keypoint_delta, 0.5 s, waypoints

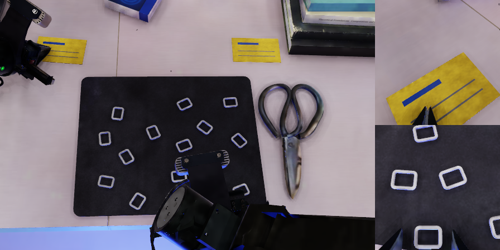R 57 688 218, -11 81 57, 98 -1 20, 41. L -223 692 501, 46 63 62, 80 1 -60, 0. Camera 703, 4 89 46, 100 -5 0

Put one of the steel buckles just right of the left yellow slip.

R500500500540500508460500492 L499505497496507498495508497
